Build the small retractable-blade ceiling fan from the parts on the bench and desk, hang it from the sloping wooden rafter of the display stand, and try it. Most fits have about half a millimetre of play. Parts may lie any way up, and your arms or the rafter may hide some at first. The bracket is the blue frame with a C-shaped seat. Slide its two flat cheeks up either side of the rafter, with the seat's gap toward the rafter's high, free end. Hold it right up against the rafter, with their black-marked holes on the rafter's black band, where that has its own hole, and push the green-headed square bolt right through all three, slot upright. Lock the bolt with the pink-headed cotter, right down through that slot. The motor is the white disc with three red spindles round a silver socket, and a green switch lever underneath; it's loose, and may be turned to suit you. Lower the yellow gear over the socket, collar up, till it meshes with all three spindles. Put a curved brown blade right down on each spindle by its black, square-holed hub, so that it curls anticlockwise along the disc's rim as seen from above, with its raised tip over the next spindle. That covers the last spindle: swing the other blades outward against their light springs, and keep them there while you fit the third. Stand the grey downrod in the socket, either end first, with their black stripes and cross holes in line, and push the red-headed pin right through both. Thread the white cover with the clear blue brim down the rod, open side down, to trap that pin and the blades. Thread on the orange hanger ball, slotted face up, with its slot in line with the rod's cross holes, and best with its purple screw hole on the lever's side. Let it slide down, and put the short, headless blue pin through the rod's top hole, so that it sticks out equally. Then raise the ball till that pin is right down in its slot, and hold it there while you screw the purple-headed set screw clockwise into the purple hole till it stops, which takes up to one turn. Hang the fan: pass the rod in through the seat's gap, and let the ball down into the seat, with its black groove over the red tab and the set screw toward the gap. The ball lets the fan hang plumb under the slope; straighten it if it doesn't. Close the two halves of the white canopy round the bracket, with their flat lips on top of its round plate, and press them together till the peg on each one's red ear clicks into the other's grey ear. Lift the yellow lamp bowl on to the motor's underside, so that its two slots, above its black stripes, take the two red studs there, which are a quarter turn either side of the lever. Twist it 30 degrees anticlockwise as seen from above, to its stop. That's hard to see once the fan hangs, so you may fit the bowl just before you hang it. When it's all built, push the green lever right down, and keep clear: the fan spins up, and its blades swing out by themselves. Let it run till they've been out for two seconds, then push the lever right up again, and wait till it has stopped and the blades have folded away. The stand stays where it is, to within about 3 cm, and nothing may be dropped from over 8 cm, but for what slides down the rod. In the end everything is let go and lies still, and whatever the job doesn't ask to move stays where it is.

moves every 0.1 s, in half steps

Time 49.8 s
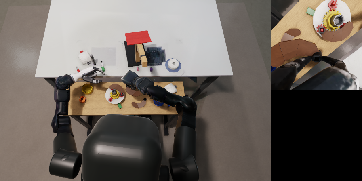C568 R488754362496600506425493566018e563719317 L453738370594522474525506596038e402739300

L541504516497520510500
L551514513493526510500
L553512509492524508500
L563506511494524506500e525454555
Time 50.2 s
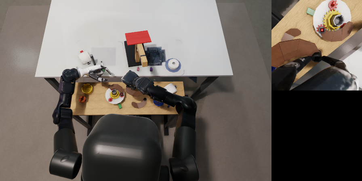C568 R488754362496600506425493566018e563719317 L461741371588525459539513591037e405732309

L570516506492528508500e535448560
L554518507495524510500
L560512503494524508500
L564516499494524508500
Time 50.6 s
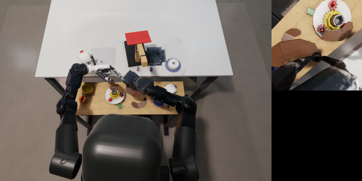C568 R488754362496600506425493566018e563719317 L471746372579528445551520583037e412725318

L566516496494524506500
L550506497496516502500
L540504492498510502500e523480517
L531508484498508502500e506494506
